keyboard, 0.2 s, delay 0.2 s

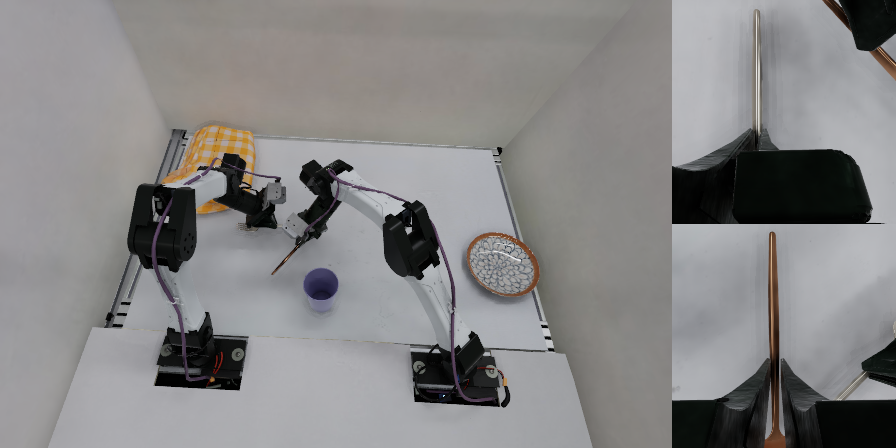R -84 843 465, -58 66 -48, -76 -22 61, 7. L -160 865 543, 75 66 2, 6 -4 -100, 7. Camera 914, 2 85 53, 100 -2 0

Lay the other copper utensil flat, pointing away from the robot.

R> x7 L> s1 x7
